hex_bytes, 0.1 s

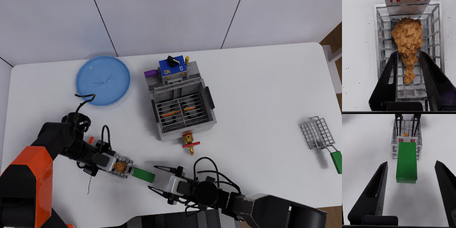R -50 743 11, -92 26 29, 30 0 96, 55. L -188 813 53, 55 80 -24, -38 -1 -93, 26. Camera 837, 0 96 27, 100 0 0

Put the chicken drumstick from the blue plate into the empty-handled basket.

80080080080080080064B80A7F77EA80E7FB809B7C
